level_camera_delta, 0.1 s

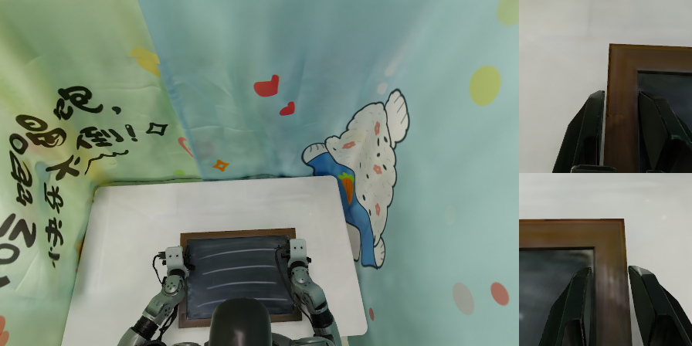R 132 993 253, -3 53 85, 100 1 3, 25. L -243 989 231, -4 51 86, 100 -1 5, 25. Camera 1066, 1 88 47, 100 -2 0

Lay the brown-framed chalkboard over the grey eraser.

R499504499499499500475 L499505498499500501475
